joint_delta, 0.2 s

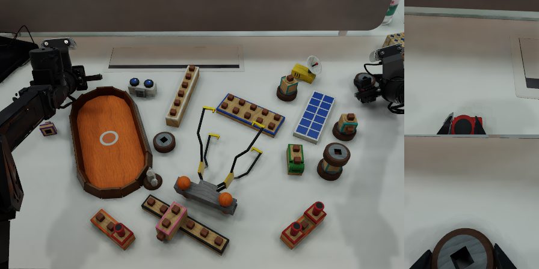R joints -16 161 138 -10 -29 -19, 697 -419 19, 83 26 -49, 30 -95 1, 51. L joints 4 151 126 -2 -1 -1, 709 345 43, 87 8 -49, 9 -100 1, 18. Camera -1 3 698, 61 1 -79, 0 -100 -2

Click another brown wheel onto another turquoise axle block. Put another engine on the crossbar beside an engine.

R501480514472501502487 L499481521455500501487
